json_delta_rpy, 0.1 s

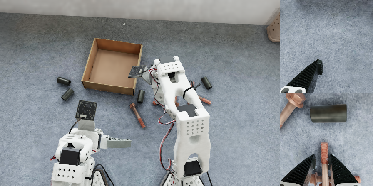R 221 -71 15, -20 -5 -98, 95 -27 -18, 9. L 120 98 35, 50 -4 -86, -11 -99 -1, 114. Camera -6 -1 562, 41 -1 -91, 3 -100 2

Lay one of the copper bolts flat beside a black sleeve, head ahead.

{"right": {"position": {"x": -0.1, "y": 1.3, "z": -0.2}, "grip": 0.00}}
